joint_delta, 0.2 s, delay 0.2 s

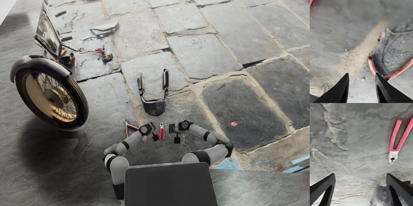R joints -44 52 -64 -100 -71 -29 -49, 442 -182 166, 30 -4 -95, 11 99 0, 69. L joints -27 21 -53 -88 -76 -4 -77, 478 44 110, 24 17 -96, -56 83 0, 35. Camera -131 15 1461, 54 -3 -84, -8 -100 -1

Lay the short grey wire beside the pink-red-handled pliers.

done
